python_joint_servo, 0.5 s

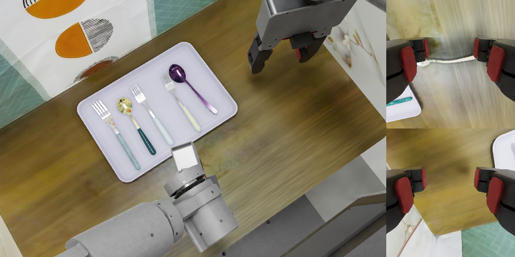R joints 38 107 81 60 -162 -69 21, 442 -293 112, 0 0 -100, 35 94 0, 106. L joints -57 110 -161 104 31 46 15, 273 60 21, -2 -9 -100, -94 34 -1, 106. Camera 222 128 1032, 20 -14 -97, -56 -83 0
right.servo_j([0.658, 1.862, 1.419, 1.049, -2.822, -1.199, 0.372])
right.gripper.move(0.106)
left.servo_j([-0.998, 1.920, -2.819, 1.817, 0.549, 0.800, 0.262])
left.gripper.move(0.106)

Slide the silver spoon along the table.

right.servo_j([0.655, 1.866, 1.422, 1.046, -2.822, -1.198, 0.372])
left.servo_j([-0.996, 1.904, -2.822, 1.835, 0.566, 0.839, 0.249])
